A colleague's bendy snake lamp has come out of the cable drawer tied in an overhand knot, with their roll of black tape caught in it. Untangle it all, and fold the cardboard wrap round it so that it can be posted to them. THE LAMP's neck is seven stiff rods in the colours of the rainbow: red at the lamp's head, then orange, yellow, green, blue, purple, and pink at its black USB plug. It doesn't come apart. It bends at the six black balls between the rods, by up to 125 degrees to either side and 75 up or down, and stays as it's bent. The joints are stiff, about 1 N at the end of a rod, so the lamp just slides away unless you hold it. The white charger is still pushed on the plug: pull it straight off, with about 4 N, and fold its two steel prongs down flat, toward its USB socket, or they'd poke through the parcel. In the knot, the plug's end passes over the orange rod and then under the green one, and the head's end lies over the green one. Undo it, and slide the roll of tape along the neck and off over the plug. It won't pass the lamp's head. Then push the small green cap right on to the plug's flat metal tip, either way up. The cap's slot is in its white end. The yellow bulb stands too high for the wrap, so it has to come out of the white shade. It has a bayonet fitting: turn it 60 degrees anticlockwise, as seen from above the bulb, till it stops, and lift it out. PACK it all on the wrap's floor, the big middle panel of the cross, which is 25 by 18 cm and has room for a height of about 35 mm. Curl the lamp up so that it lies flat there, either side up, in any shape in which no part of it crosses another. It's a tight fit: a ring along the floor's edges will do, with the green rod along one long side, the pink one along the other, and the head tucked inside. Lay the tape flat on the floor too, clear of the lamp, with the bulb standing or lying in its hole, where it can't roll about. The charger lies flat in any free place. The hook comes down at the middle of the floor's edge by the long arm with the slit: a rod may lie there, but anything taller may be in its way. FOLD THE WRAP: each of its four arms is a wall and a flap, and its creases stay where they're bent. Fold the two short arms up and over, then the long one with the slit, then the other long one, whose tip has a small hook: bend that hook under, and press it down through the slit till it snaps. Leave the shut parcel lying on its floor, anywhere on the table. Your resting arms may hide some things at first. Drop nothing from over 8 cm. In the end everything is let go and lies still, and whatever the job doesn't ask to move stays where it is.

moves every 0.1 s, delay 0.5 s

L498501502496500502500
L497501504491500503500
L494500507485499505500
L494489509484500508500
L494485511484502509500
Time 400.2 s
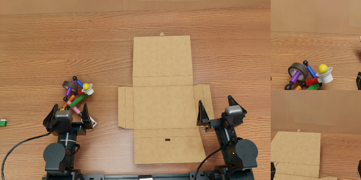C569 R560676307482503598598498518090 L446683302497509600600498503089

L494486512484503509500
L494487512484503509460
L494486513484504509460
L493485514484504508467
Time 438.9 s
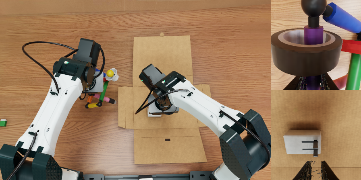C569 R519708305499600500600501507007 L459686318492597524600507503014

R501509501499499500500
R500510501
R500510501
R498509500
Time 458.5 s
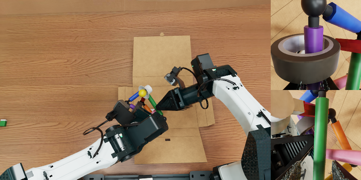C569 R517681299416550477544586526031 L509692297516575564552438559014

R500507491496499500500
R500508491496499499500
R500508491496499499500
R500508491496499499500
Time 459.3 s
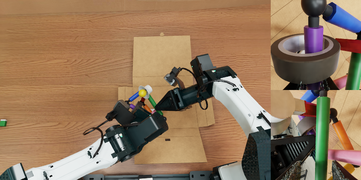C569 R516681299416549478544586525031 L509692297516575564552438559014

R500505495
R500503497
R500502498
R500502498
R501502499
R501502499
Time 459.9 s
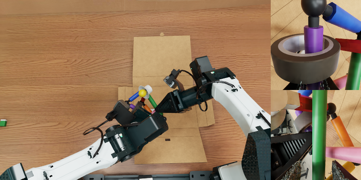C569 R516682297416549476544587523031 L509692297516575564552438559014

R500502499
R500502499
R500502499
R501502499
R500502499
R500502499499500500468
R501502499499500500468
R500501499499500500487
R500501499500500500487
R500501499500500500487
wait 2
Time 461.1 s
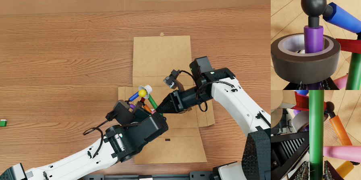C569 R516683297417550476545586523013 L509692297516575564552438559014

hold
hold
hold
hold
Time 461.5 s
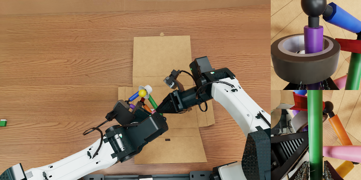C569 R516683297417550476545586522013 L509692297516575565552438559014

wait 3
L500500501501501501490
R500500499501499501490 L499500501
R500500499502498502490 L496501500502505502490
R500500499502497503490 L494500500503507504490
R499501499503496504490 L491500499505511506490
R499501500504496505490 L489499499506514507490
R499502500504495506490 L486500501506516508490
R499503501504495506490 L486500502506517508490
R499504501504495506490 L486501502506518509490
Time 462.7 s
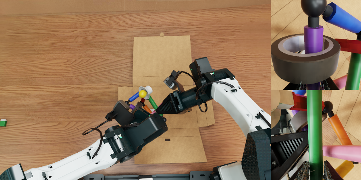C569 R517683297417550475545586522013 L508692296517575564554438557014

R500504500504495507490 L485501502507518509490
R500505500503494507490 L486501502507519508490
R500506500503494507490 L486502502507519508490
R500505501504495507490 L487501503506519508490
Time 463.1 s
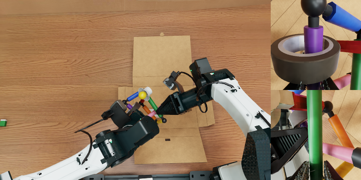C569 R517684296416549475542587527013 L505692295522571567563438546013

R500503502504495506490 L488499504506519507490
R500502502504496506490 L489499504505519506490
R499503502504496506490 L489500502505519506490
R499502503504496506490 L490500501504519506490
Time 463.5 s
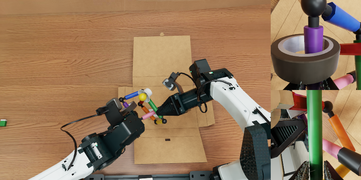C569 R517685295415545472537588531013 L499693295529568567574439530014

R500502503503497505490 L490501500502519507490
R500503504503497505490 L491502499501520507490
R500502505504497505490 L491500499501520507490
R500501505505497506490 L491499499500520507490
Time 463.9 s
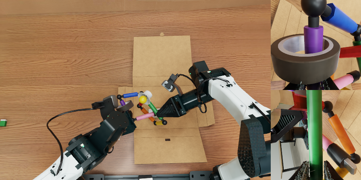C569 R517686294415543469532588535013 L494693296538567564581442513014

R499500506506497506490 L491496501501519507490
R499499507506497507490 L491493503501519507490
R499499507505497506490 L491493504501519507490
R500499508506497506490 L491493505501519507490
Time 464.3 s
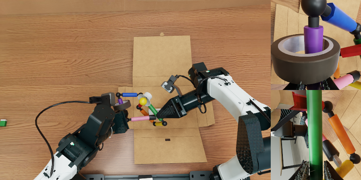C569 R517687293415541467528589536013 L490693295545568558585447496014

R499499509507497506490 L491492505502519506490
R499498510508498507490 L491491506502518506490
R499498511507498507490 L491491506502518507490
R499497511507498507490 L490491507502518507490
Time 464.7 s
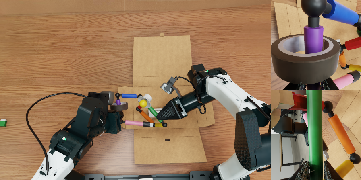C569 R517688292415539465525589538013 L486693294550572547586453480014

R498497511507497507490 L490491508503518507490
R498497512508497507490 L490491510503518507490
R498498512508498507490 L490491510503518508490
R498498512508498507490 L490491511503518508490
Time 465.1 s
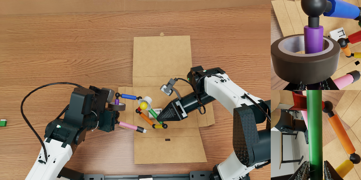C569 R518689291415537462521589541013 L482692294553577535584458466014

R499498511507498507490 L490491511503518508490
R499498512507498507490 L490491511503518508490
R498499512508498507490 L490492511503518508490
R498499512508498506490 L491492512503517508490
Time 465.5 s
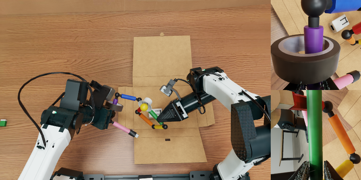C569 R518689291415535460517589543013 L477691295551583524580464452014

R499499512507498506490 L491492512503517508490
R499498513506499505490 L494493510503512505490
R499499513506499505490 L494494510502512505490
R499499512505499505490 L493494509501512506490
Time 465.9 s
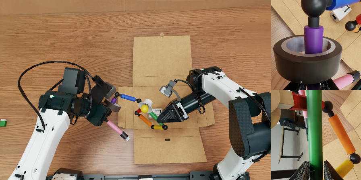C569 R518690290415533459512588545013 L473689296547587513573470439014

R499499513505500505490 L494495509501510505490
R498499513505500505490 L495495509502510504490
R498499512504500504490 L495494509501509505490
R499499512503500504490 L496495508501508504490
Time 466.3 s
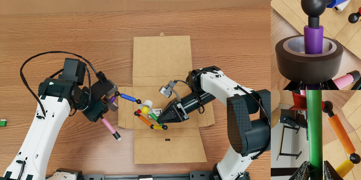C569 R518690290415532457508587548013 L471686298542591506565475428014

R499499512503501503490 L497497508501506503490
R499499512503501503490 L498498507502504502490
R499499512502501502490 L499498506501502501490
R499499512502502502490 L499498506
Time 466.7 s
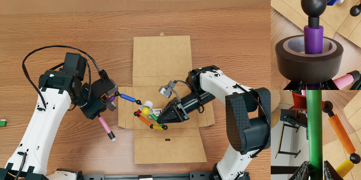C569 R518690290416531456505586551013 L469685299537593501558478422014

R499499512502502502490 L499498506
R499499512502502502490 L499498505
R499499512502502502490 L500498505
R499499512502502502490 L500498505
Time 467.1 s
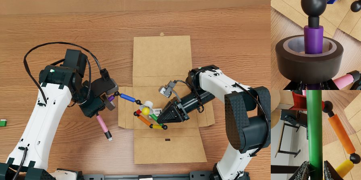C569 R518690290416530456504586551013 L468684300535594499555479419014

R499499512502502502490 L499498505
R499499512502502502490 L499498505
R499499510 L500499505
R499499508 L500500503
R500499506 L500500502
R500499506 L500500502
R499499506
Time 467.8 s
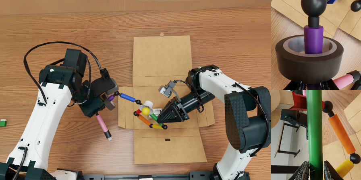C569 R518690290416530456503585552013 L467684300535594500554480418014

R500499506 L501500502
R500498506 L501500502
R500498506
R500498506
R500498505
R500498505
R499498504
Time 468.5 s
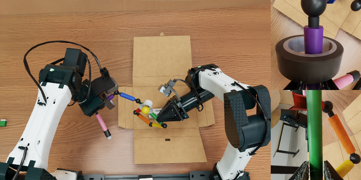C569 R518691291416530456503585553013 L467684301534594501554481418014

R499498504
R500498504
R500498504
R500498504
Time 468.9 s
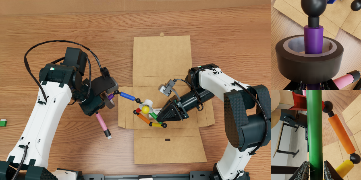C569 R518691291415530456503585553013 L467684301534594500554481418014

R499498504 L500499500500500500521
R499498504 L501499500500500499521
R500498504 L501499500500500499516
R500499502 L501498500
L501498500
L501498501
L501497500
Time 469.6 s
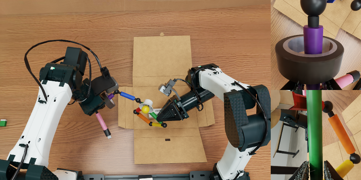C569 R518690292415530456503585553013 L467684301534594499554480418025

L501496500
L500491500
L499485501502500498500
L497479502502500497500
L497476502502500496500
L494469507504501495500
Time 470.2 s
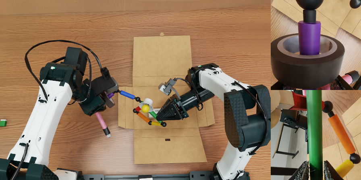C569 R518690292415530457502584554013 L467684301533594499554480418033

L492465510504502495500
R501499499498500500490 L498473524509504491512
R501498498497500500490 L506483536513506488512
R501498498497500500490 L510492533511506488506
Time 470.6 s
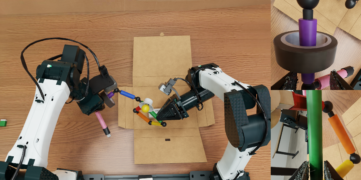C569 R518690292415530457502584554013 L466680301534594499554479419033

R503491505497502500490 L512493534511507486512
R506483512496505500490 L514490537512507484512
R505485512498505500490 L512491529510506486506
R509485518496507500490 L513491527510506486512
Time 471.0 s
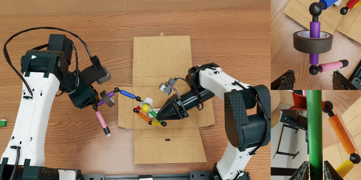C569 R518690292415529457503585553013 L464671305539592502553480418041

R512482523493510499490 L513489529511506485512
R514480529492512498490 L513488532512506485506
R515492532491513498490 L514489533511506484513
R515504533491513498490 L514488533511506483513
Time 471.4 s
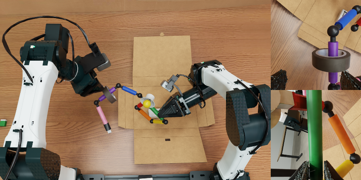C569 R519686295413528459505587549013 L467671317550586509546482413055

R515511531490512498490 L513487532511506484506
R511512523491510498490 L514494526509505486500
R507511516493507499490 L514498521507504489500
R505509511493505499490 L513502515504503491500
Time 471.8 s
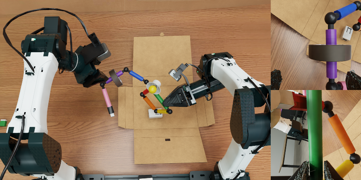C569 R523680304409527468511589544013 L470670328561578515540486410070

R503507507495503500490 L510502508501503494500
R501503504497502500490 L509503504500502496500
L508504503500501497500
L509504503
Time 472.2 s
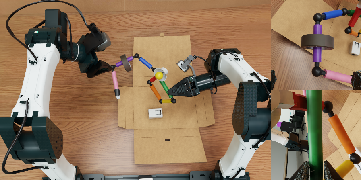C569 R527683314406527478518591536013 L473670339571567519535490407079

L510507501498501498500
L511511498496501498500
L510513498496501498500
L509511498496501499500
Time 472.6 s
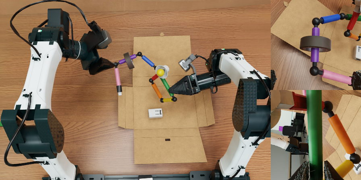C569 R528685316405526480520593531013 L475672342574564520533490406079

R500501499 L507509496496501499500
R500501499501499499490 L507508496497501499500
R500501498 L506506496
R500501498 L506506496
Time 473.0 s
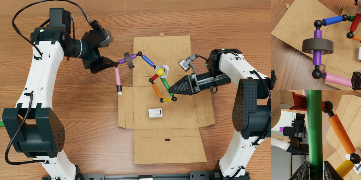C569 R528685316405526481520593530013 L476673344574564520533491406079

R500501498 L506505496
R500501498 L506505496
R500501498 L505504497
R500501498 L503504497
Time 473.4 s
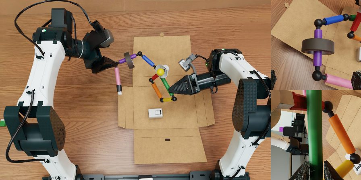C569 R528685316405526481520593530013 L476674344575564520533490406079

R500501498 L503504497
R500501498 L503503498
R500501498 L503503498
L503502498
L503502498
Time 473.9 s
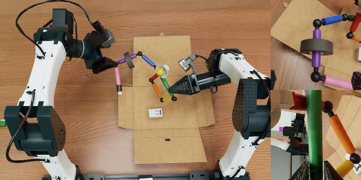C569 R528685316405526481520593530013 L477675343575564519533490406079

L502502498
L502502498
L502502498
L502502498
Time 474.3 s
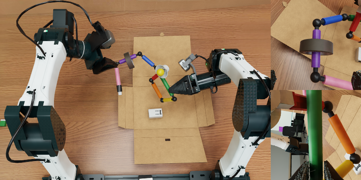C569 R528685316406527481520593530013 L477675343575564519532489406079

L502502498
L502501499
L502500499
L502499500
hold
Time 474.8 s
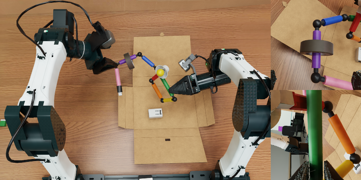C569 R528686316406527480520593530013 L477675343575564518533489406079

hold
L509511499498501498500
L517523498497502497500
L523530498495503496500
L524529499495503496500
L516518500496501497500
L512515501497500499500
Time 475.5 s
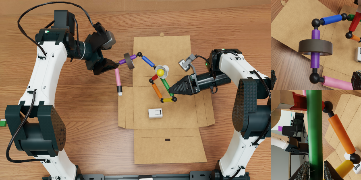C569 R528686316406527480520593531013 L478676343575564518532489406079

L510513503498499501500
L508513502
L508513501498499502500
L506512502
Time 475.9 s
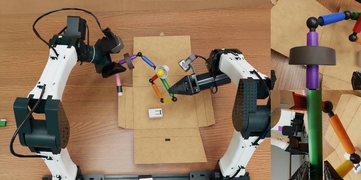C569 R528686316406527480520593531013 L485685344578562514528486405079

L506512502498498502500
L503509501498498502500
L500506501
L498504502
